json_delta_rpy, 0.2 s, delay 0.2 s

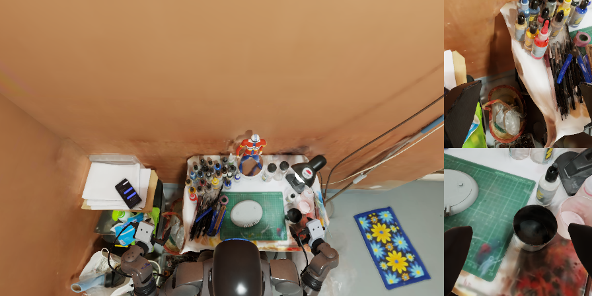R 165 -275 124, 75 32 -57, 37 -93 -4, 82. L 164 273 205, 74 -32 -59, -39 -92 3, 82. Camera 41 38 1110, 43 -1 -90, -3 -100 -1

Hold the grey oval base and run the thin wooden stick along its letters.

{"right": {"position": {"x": 1.4, "y": -24.8, "z": -8.0}, "rotation": {"roll": -1.5, "pitch": 4.5, "yaw": -1.6}, "grip": 0.33}, "left": {"position": {"x": 6.7, "y": -25.7, "z": -17.8}, "rotation": {"roll": 0.9, "pitch": 1.6, "yaw": -4.1}, "grip": 0.35}}
